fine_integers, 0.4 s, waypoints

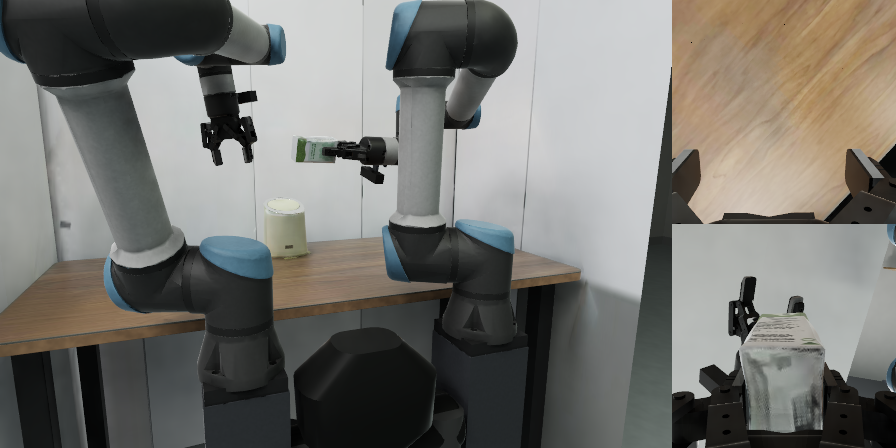R 334 -16 318, -8 100 4, -98 -7 -21, 36. L 343 213 291, 2 -15 -99, -73 -68 9, 85. Camera -734 327 330, 93 -32 -18, -33 -94 0
33442,-1570,31802,-13197,9844,11275,3621,34334,21307,29065,27626,-11889,1252,8494

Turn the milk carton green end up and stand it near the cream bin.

33431,-1563,31815,-13187,9848,11287,3605,35958,14163,29179,23092,-13697,5585,8495
